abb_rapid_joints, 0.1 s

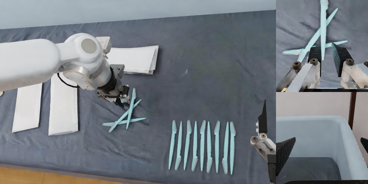R joints -111 81 39 124 15 18 -4, 373 -273 373, 100 3 3, 3 -100 -3, 97. L joints -9 -64 82 -67 -142 33 -44, 487 158 64, 0 0 -100, -1 -100 0, 17. Camera 149 -199 858, 41 34 -84, 16 -94 -30
T_ROB_R: MoveAbsJ [-110.8,81.1,39.4,123.8,15.5,18.0,-4.1], vmax, fine, tool0;
T_ROB_R: g_MoveTo 97.4;
T_ROB_L: MoveAbsJ [-8.7,-64.1,82.5,-67.3,-142.0,33.1,-43.5], vmax, fine, tool0;
T_ROB_L: g_MoveTo 17.0;

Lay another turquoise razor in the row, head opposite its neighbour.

T_ROB_L: MoveAbsJ [-9.3,-64.6,83.3,-67.0,-142.4,33.0,-43.1], vmax, fine, tool0;
T_ROB_L: g_MoveTo 16.9;
